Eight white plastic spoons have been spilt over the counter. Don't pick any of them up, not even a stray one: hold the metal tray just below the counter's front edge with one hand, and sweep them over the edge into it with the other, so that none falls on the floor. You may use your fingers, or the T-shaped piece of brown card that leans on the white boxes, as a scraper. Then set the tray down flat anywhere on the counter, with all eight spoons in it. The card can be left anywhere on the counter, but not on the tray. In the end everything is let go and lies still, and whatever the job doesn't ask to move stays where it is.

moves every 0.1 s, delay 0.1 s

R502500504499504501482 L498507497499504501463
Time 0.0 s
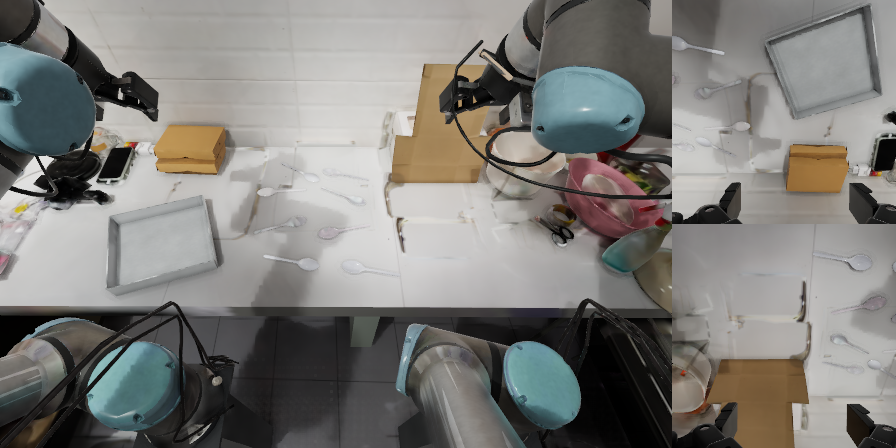C553 R558588372500588548400499501088 L410588374500588547400500500088

R504500509498507501482 L497514494497507502463
R508501520495516503482 L493532488494516504463
R512501530493524505490 L489546482491524506490
R517502542490535507494 L485565475488533508478
R520503552487543509500 L481578469486541510492
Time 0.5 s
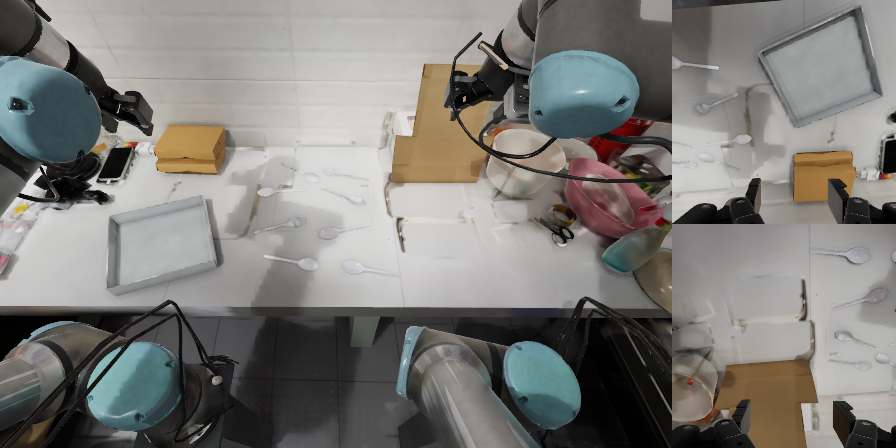C553 R560588377504590544401497515070 L408596370503591542401497515050

R523503558485549510500 L479589465484546511500
R524504563484553511500 L478595463483549512500
R525504565484555511500 L477598461482550512500
R525504566484555511500 L476599461481551512500
R525504566483556510500 L476599460481551512500
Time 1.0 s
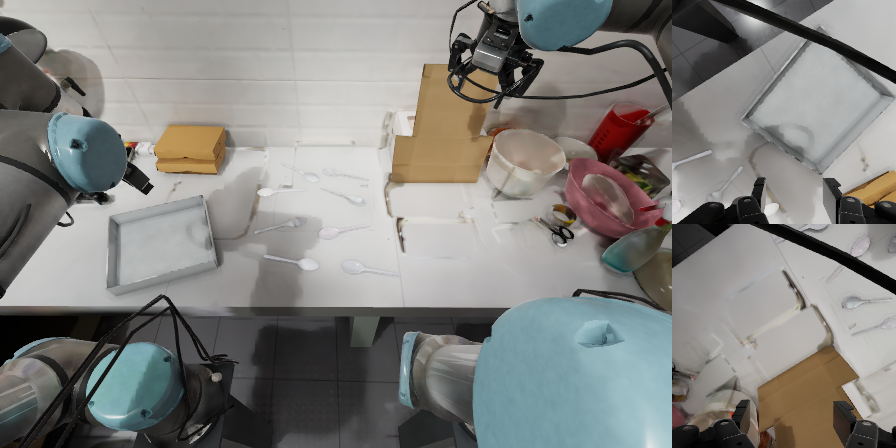C553 R567589395511596524423493564070 L402623360507597523421492560051

R525504567483556511500 L476599460481551512500
R526505568483556511500 L479597465483544510500
R526505569483556511500 L481595470486538509500
R523508574484551510500 L487587478490527506500
R521510579486546509500 L491580485493518504500
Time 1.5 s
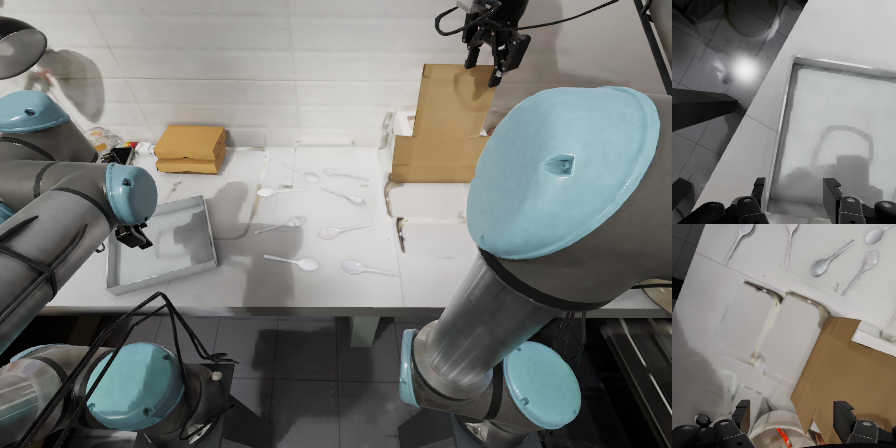C553 R575590416507600501471501596070 L395652350502600503457498590051

R515512579490533506500 L495562490496510502500
R510514577493522504500 L497547494498505501500
R506513563496513502500 L498530496
R503511549498507501500 L499518498
R500508532499503501500 L499510499
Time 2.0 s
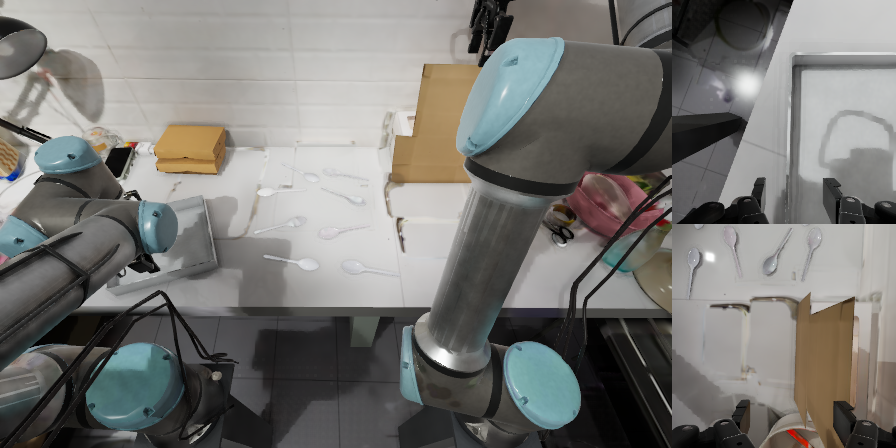C553 R578593436501600492498508600070 L394667348501600500465500594051

R499505519 L499505499
R499503510 L499503499
R499502505
R499501502
hold
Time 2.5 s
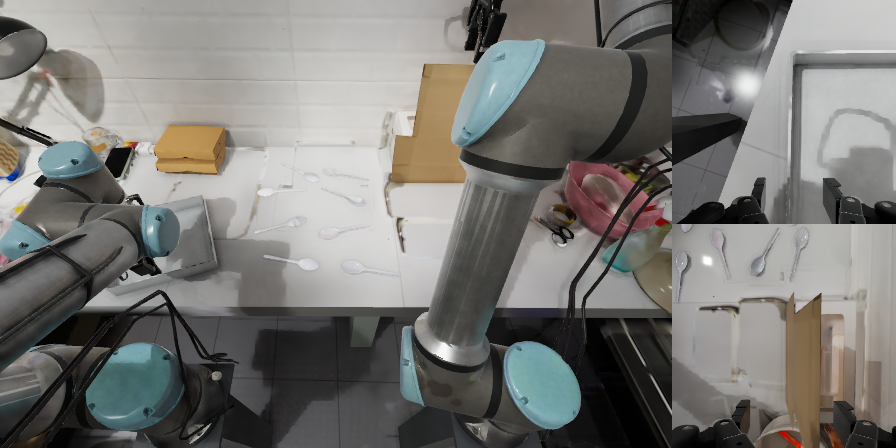C553 R579595442500600491500509600070 L394669348501600500465500594051

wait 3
R495506500 L500507500
R490512500 L499514501
R490528499 L499528501
R491541497 L498540501500499500500
R494546496 L498544501
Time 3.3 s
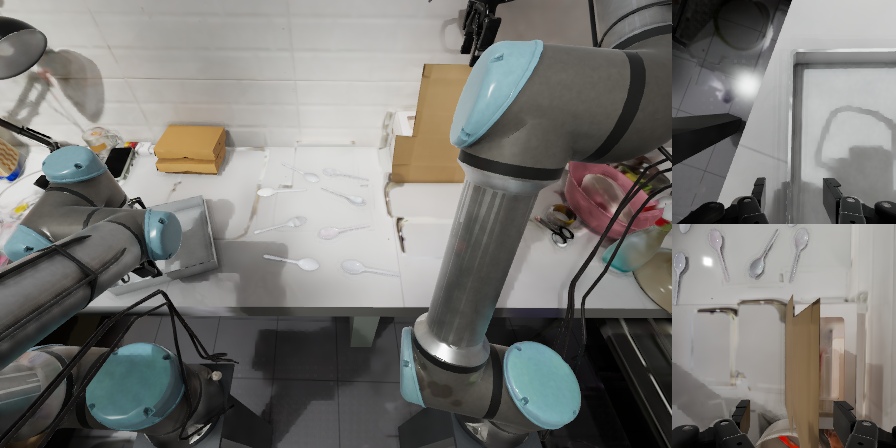C553 R576599443500600491500509600070 L394673348500600500465500594051

R496547495 L498543500
R498540495 L499537500
R499533496 L499530499
R499522497 L500520500
R500513498 L500512500
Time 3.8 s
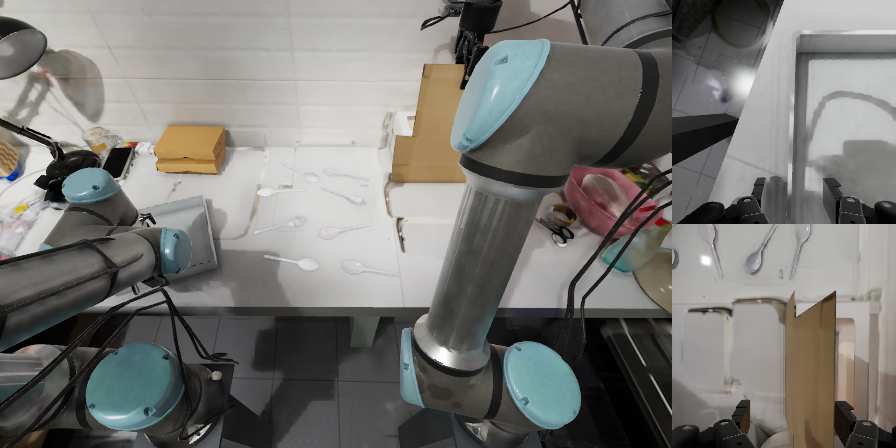C553 R575612442500600491500509600070 L393684348500600500465500594051

R500507499 L500507500
R500503499 L500503500
hold
hold
hold
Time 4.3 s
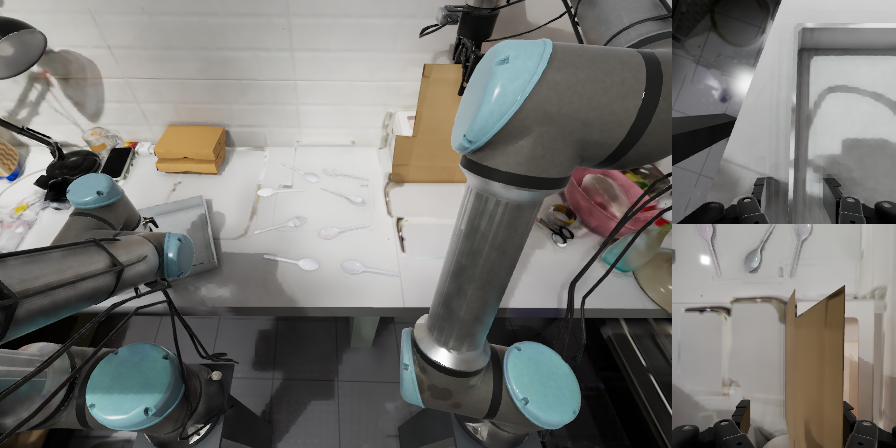C553 R575614441500600491500509600070 L393686348500600500465500594051

R500498500
hold
hold
hold
hold
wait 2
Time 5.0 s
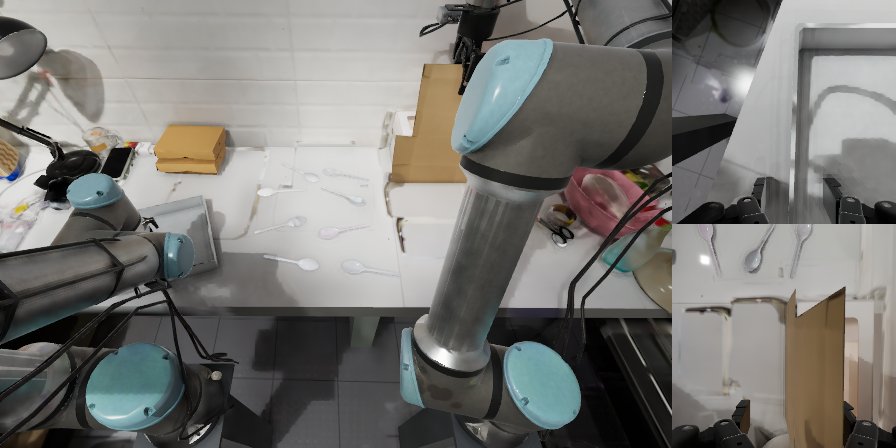C553 R575613441500600491500509600070 L393686348500600500465501594051

hold
hold
R500501500500499500460 L500500501500500500460
R500501500500499500460 L500500500500500500460
R500501500500499500460 L500500500500500500460
hold
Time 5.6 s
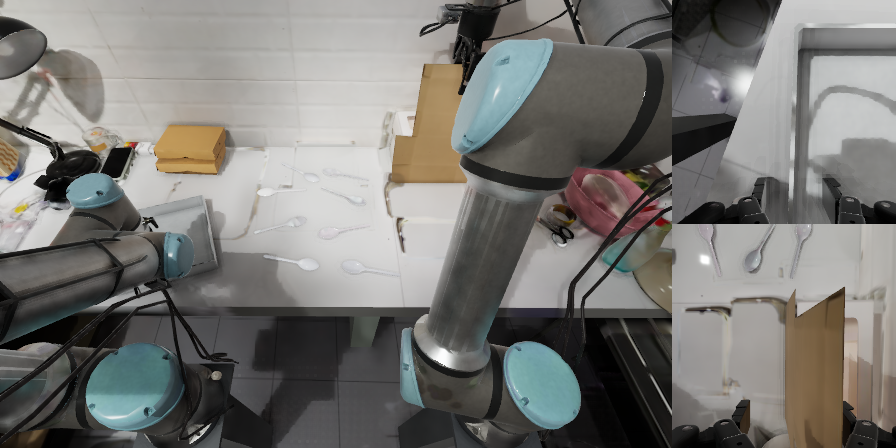C553 R575613441500600491499509600064 L393686348500600500465500594043

R500502500500500500460 L500501500500500500465
R500501500500500500460 L500501500500500500480
R500501500500500500469 L500501500500500500490
R500500500500500500470 L500501500500500500490
R500500500500500500479
